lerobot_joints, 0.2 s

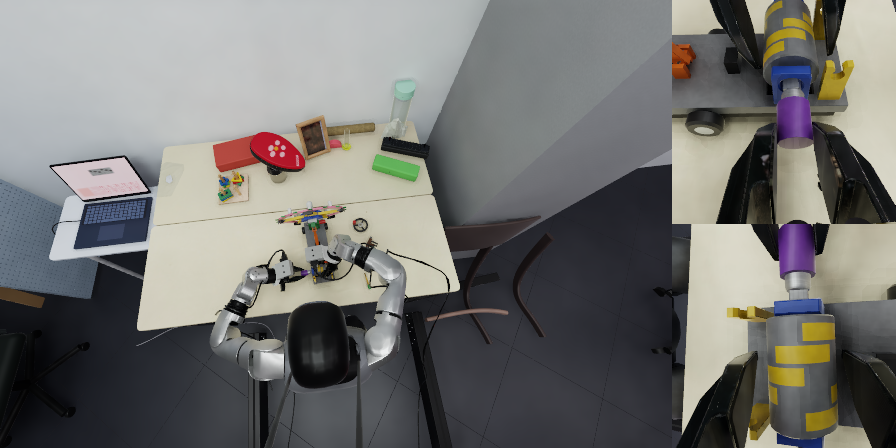R joints -83 -36 79 14 47 40 59, 260 6 52, -27 47 -84, 96 10 -25, 50. L joints -30 56 -29 -6 -28 15 -60, 251 76 55, 11 -83 -55, -99 -13 0, 19. Camera 45 -41 994, 38 -2 -93, -9 -100 -2
{"right_j1.pos": -83.3, "right_j2.pos": -36.0, "right_j3.pos": 78.7, "right_j4.pos": 14.4, "right_j5.pos": 47.5, "right_j6.pos": 40.4, "right_j7.pos": 58.9, "right_grip.pos": 61, "left_j1.pos": -30.1, "left_j2.pos": 56.4, "left_j3.pos": -29.0, "left_j4.pos": -6.0, "left_j5.pos": -28.1, "left_j6.pos": 15.3, "left_j7.pos": -60.4, "left_grip.pos": 24}

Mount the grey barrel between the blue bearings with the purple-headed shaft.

{"right_j1.pos": -83.3, "right_j2.pos": -36.0, "right_j3.pos": 78.7, "right_j4.pos": 14.4, "right_j5.pos": 47.5, "right_j6.pos": 40.4, "right_j7.pos": 58.9, "right_grip.pos": 61, "left_j1.pos": -31.3, "left_j2.pos": 55.0, "left_j3.pos": -30.0, "left_j4.pos": -7.5, "left_j5.pos": -27.5, "left_j6.pos": 17.1, "left_j7.pos": -59.0, "left_grip.pos": 0}
